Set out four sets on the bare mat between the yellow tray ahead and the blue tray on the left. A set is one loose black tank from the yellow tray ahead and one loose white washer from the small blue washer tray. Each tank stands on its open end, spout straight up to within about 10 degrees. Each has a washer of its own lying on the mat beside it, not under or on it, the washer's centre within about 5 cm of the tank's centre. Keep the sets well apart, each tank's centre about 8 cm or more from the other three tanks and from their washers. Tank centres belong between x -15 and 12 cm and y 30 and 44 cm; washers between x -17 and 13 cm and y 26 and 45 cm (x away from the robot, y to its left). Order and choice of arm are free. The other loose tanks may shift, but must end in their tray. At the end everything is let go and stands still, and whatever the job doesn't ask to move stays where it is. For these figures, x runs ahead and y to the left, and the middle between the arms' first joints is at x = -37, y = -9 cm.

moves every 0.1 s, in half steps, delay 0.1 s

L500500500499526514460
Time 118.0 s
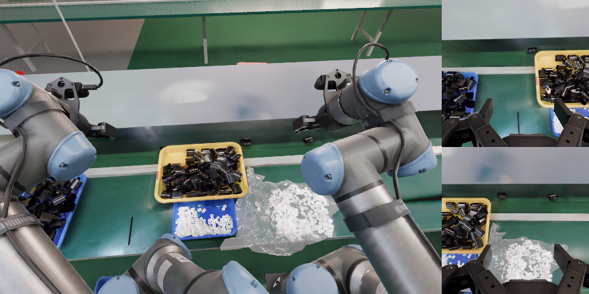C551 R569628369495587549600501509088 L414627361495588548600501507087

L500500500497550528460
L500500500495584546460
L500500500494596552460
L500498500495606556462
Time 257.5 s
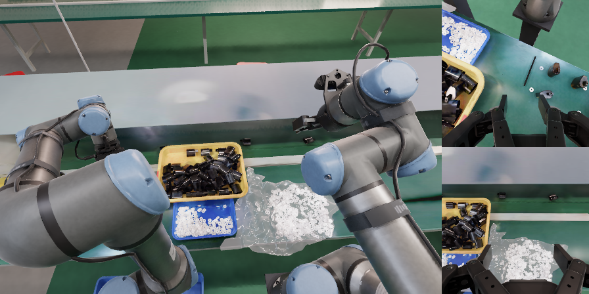C551 R569628369495587549600501509088 L413690358517587454413491451048

hold
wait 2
L504504509501500504500
L513516535504504513500
L532532576510506524500
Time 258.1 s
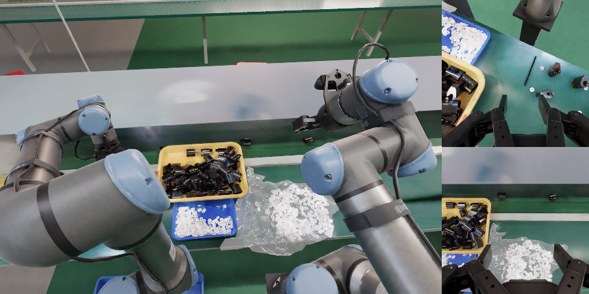C551 R569628369495587549600501509088 L413690359516588455413491451048

L557548613516510534500
L591558640524510541500
L628562656532512543500
L665562659541510541500
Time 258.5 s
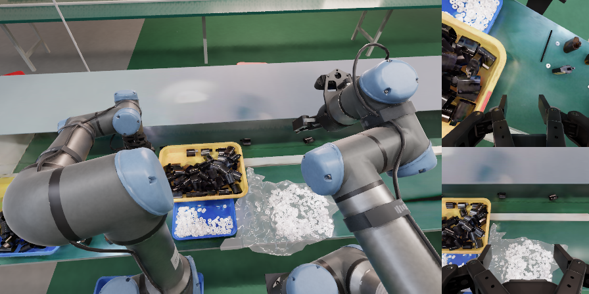C551 R569628369495587549600501509088 L425699380494593465414478454048

L695556648546508534500
L716552626550506526500
L719544598549506518500
L703536568545506511500
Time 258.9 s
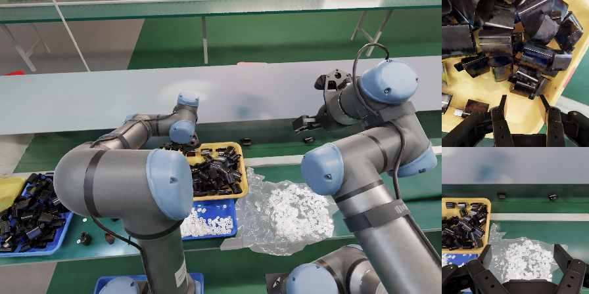C551 R569628369495587549600501509088 L460709405474596493417474451048

L665524541536504505500
L608514519522502502500
L549506508510500500500
L512502502
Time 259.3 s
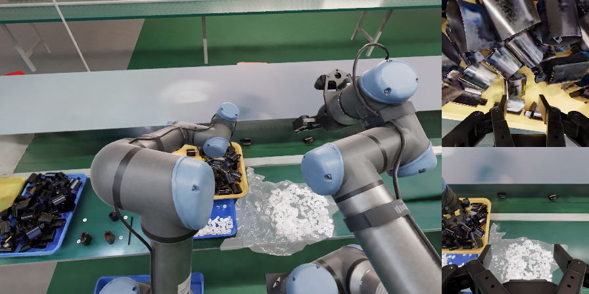C551 R569628369495587549600501509088 L487713412471595513416481448048

hold
hold
hold
L500506498497500495500
L500512498494500491500
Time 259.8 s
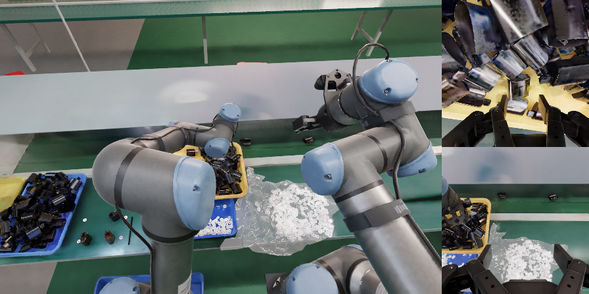C551 R569628369495587549600501509088 L488713413471595514416482448048

L501516496492500488500
L503514496494500491500
L502512498495500493500
L500512498495500493500
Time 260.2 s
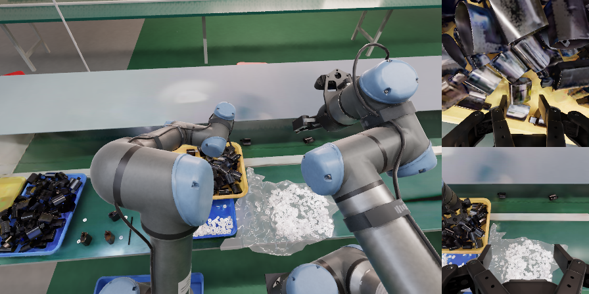C551 R569628369495587549600501509088 L488716412477597510415485449048

L500512498497500495500
L500510498
L500508498
L500508498
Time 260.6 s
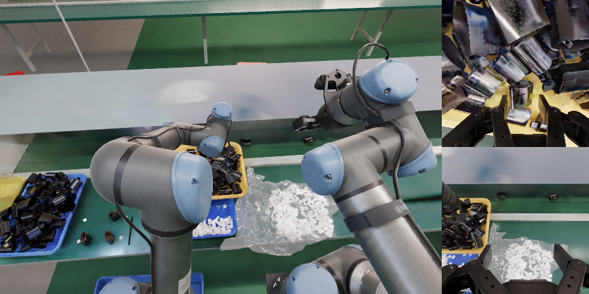C551 R569628369495587549600501509088 L488717412480598508415487449048

L500508498
L500508498
L500508500
L500508500
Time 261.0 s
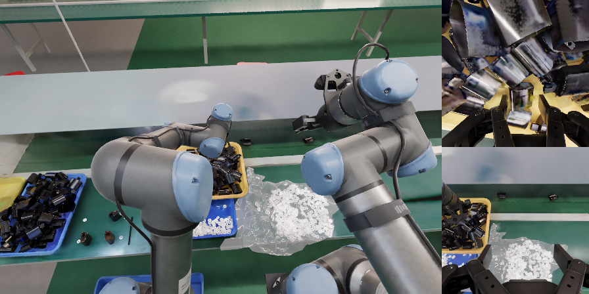C551 R569628369495587549600501509088 L488718412480598508415487449048

L500508500
L500506500
L500506500
L500506498
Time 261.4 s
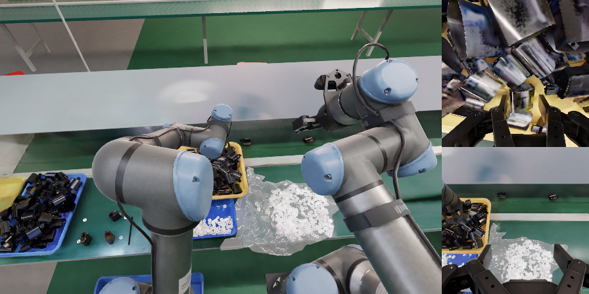C551 R569628369495587549600501509088 L488719412480598508415487449048

L500506498
L500506498
L502506500
L500508500
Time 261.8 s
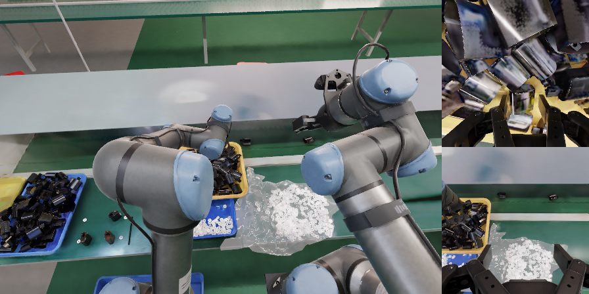C551 R569628369495587549600501509088 L488720412480598508415487449048

L500508500
L500506500
L500504500
hold
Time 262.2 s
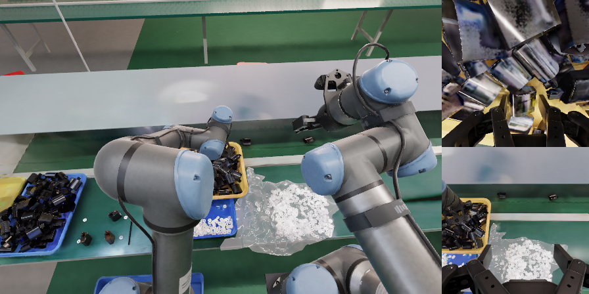C551 R569628369495587549600501509088 L488721412480598508415487449048

hold
hold
hold
L500500500500500500460
L500500500500500500460
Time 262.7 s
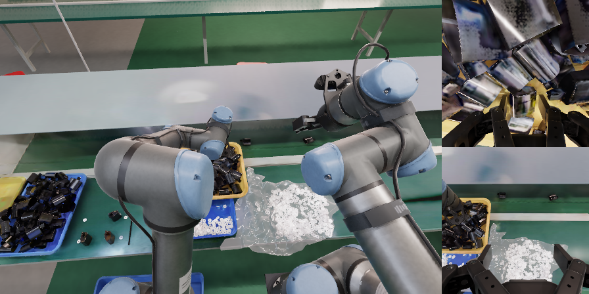C551 R569628369495587549600501509088 L488721412480598508415487449048

L500500500500500500460
L500500500500500500462
L500500500500500500461
L500500500500500500461
